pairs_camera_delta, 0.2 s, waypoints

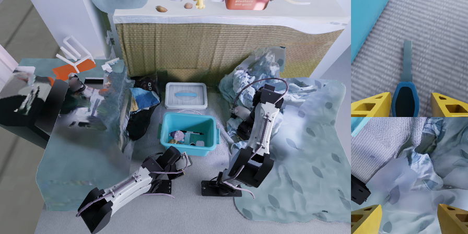R 312 63 862, 1 50 86, 72 -60 35, 54. L 22 253 989, 49 22 84, 37 82 -43, 37. Camera 994, 0 -51 -86

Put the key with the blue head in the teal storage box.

R: position x=+0 y=+0 z=+0 rotation rx=+0.0 ry=+0.0 rz=+0.0 grip=-1 | L: position x=-2 y=-1 z=+1 rotation rx=+0.2 ry=-0.8 rz=+0.5 grip=-8
